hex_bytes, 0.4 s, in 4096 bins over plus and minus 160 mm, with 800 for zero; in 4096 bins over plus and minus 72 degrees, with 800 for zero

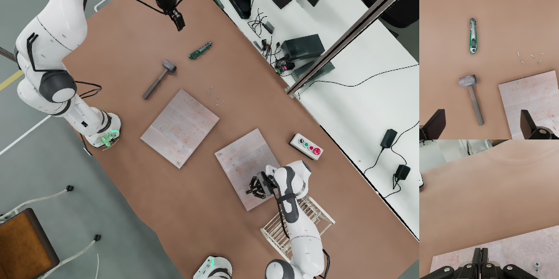R 217 1287 -154, -70 59 -41, -36 21 91, 5. L -144 850 569, 5 100 -2, 60 -5 -80, 88. Camera 1357, 0 99 11, 100 0 0

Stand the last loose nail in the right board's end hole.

6CA7657C77E484B6A8FF3800800800800800800000
